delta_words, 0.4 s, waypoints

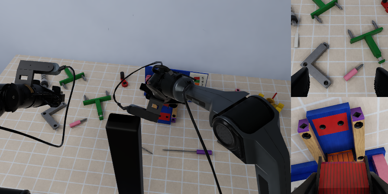R 59 665 597, 8 85 51, -94 -11 33, 50. L -273 563 525, 9 70 71, 99 0 -13, 63. Camera 766, 0 74 67, 100 0 0

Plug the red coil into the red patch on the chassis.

R right 4 down 24 near 13 tipnear 3 ccw 8 tipright 6 close 14 L tipaway 0 open 1
